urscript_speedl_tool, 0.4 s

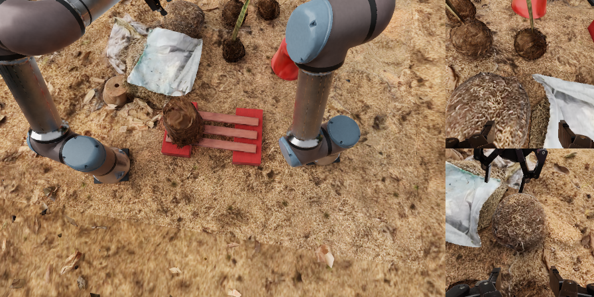R -32 715 875, -35 93 7, -4 -9 100, 61. L -235 810 830, 45 87 -17, -15 -12 -98, 78. Camera 978, -1 96 27, 100 1 0

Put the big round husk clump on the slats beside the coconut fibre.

speedl(in_tool([-0.003, -0.034, 0.174, -0.51, 0.07, 0.08]), a=5) # right
rq_move(75) # right
speedl(in_tool([-0.137, -0.096, -0.019, 0.00, -0.01, 0.01]), a=5) # left
rq_move(28) # left
